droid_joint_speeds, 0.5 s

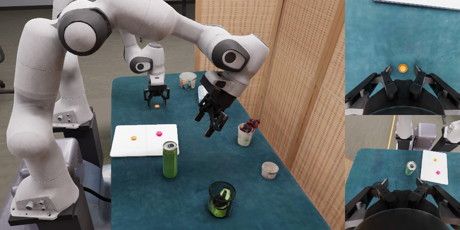R joints 10 21 -6 -95 0 86 131, 518 -215 256, -50 -6 -86, -13 99 1, 85. L joints 10 16 1 -153 -2 168 56, 402 323 19, 0 -1 -100, -100 -1 0, 68. Camera 320 -956 831, 11 82 -57, 99 -13 0

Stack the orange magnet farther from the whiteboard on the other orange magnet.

[0.00, 0.00, 0.00, 0.00, 0.00, 0.00, 0.00, 0.00, 0.01, 0.01, -0.01, 0.01, 0.00, 0.00, 0.00, 0.67]
